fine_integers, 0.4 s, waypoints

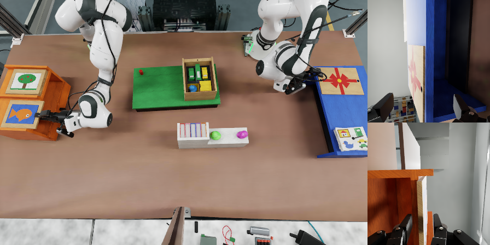R 533 -695 197, -4 -100 1, 0 1 100, 36. L 325 709 182, 0 94 -35, 0 -35 -94, 89. Camera 853 32 1049, -32 -1 -95, 0 100 -1
53328,-69506,19681,15614,-364,-302,3625,32524,70855,18229,-19238,-58,1,8871

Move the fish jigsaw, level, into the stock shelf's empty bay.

52324,-68109,19681,17695,-394,-290,3568,32624,70753,18177,-19258,-95,44,8936
